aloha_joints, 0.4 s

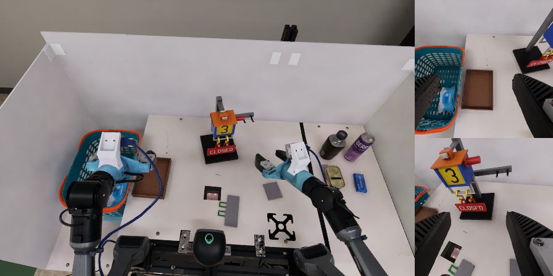R joints 15 50 -41 32 26 -20, 284 -148 252, 76 46 -46, 39 -89 -24, 74. L joints 0 43 -68 -2 69 1, 217 288 328, 78 -2 -63, 0 -100 3, 97. Camera -142 44 952, 57 2 -82, 6 -100 1
[-0.008, 0.750, -1.190, -0.031, 1.199, 0.016, 1.00, 0.258, 0.881, -0.708, 0.559, 0.456, -0.341, 0.77]

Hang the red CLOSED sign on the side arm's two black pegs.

[-0.008, 0.750, -1.190, -0.031, 1.199, 0.016, 1.00, 0.453, 1.062, -0.613, 0.693, 0.024, -0.382, 0.76]
